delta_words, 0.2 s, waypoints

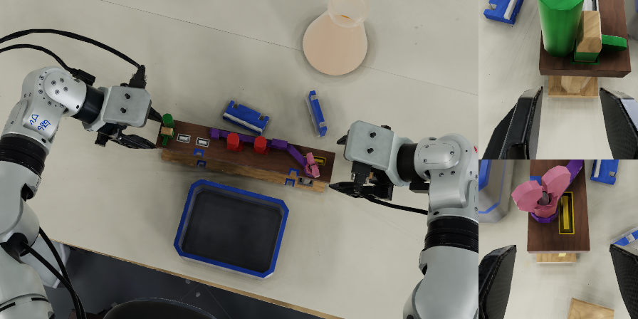R 141 825 211, -69 70 16, 22 -1 97, 60. L -126 863 269, 69 71 -16, -22 -1 -98, 36. Camera 918, 0 97 25, 100 0 0

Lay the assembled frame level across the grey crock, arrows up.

R left 7 down 10 tipaway 0 close 1 L right 7 down 10 near 5 tipnear 1 tipleft 1 open 1
